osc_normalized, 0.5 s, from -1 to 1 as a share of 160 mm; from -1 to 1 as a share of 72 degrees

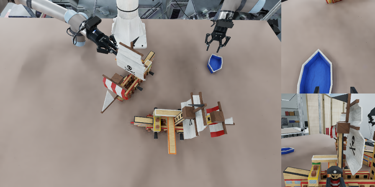R 297 -69 158, 58 78 -24, 80 -60 0, 19. L 214 550 73, 61 -15 -78, -42 -89 -16, 59. Camera 803 7 704, -42 7 -91, 6 100 5

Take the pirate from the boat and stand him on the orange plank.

[0.003, 0.004, -0.055, 0.000, 0.000, 0.000, 1.00, 0.000, 0.000, 0.000, 0.000, 0.000, 0.000, -0.35]
